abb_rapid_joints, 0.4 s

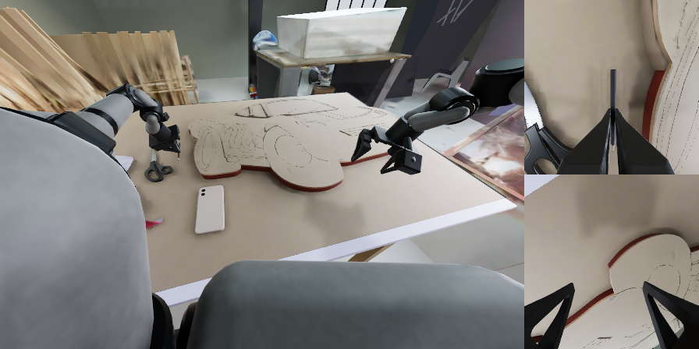R joints -75 75 -68 -100 -19 -59 -53, 420 -237 126, 6 25 -97, 24 94 26, 88. L joints -56 39 -29 -45 80 69 6, 589 400 33, 32 -11 -94, 29 -94 20, 5. Torso joints 706. Base. Camera 67 61 442, 69 1 -72, 2 -100 1
T_ROB_R: MoveAbsJ [-74.9,74.7,-67.6,-99.6,-19.4,-58.7,-53.1], vmax, fine, tool0;
T_ROB_R: g_MoveTo 88.5;
T_ROB_L: MoveAbsJ [-56.4,39.5,-29.4,-45.2,79.5,68.6,6.4], vmax, fine, tool0;
T_ROB_L: g_MoveTo 5.5;
Set_torso [706.0];
Set_base [0.0,0.0,0.0];

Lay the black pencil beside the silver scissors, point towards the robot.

T_ROB_R: g_MoveTo 90.0;
T_ROB_L: MoveAbsJ [-58.0,37.8,-33.2,-40.6,78.8,66.2,3.5], vmax, fine, tool0;
T_ROB_L: g_MoveTo 0.0;
